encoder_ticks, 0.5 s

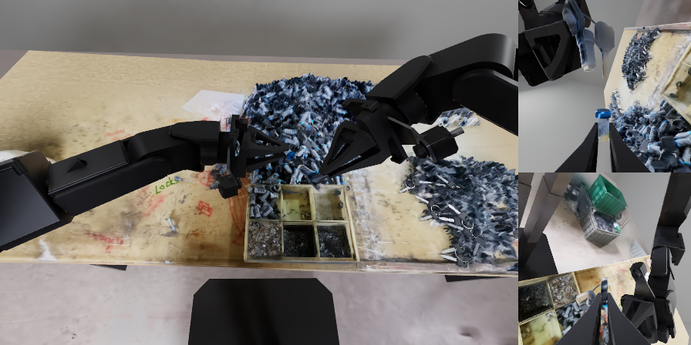R joints -55 45 62 -113 23 57 -58, 379 -78 273, -54 74 -40, 37 63 68, 6. L joints 39 -38 -68 103 -29 -8 30, 451 -19 218, 0 -100 -7, -28 7 -96, 11. Torso joints 17. Base. Camera 216 25 559, 49 -1 -87, -1 -100 1
1424,2565,2758,768,2307,2694,1383,6,2487,1617,1269,3222,1717,1960,2393,11,17,0,0,2048

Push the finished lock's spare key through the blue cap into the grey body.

1416,2553,2756,769,2313,2695,1379,1,2487,1617,1269,3222,1717,1960,2393,4,17,0,0,2048
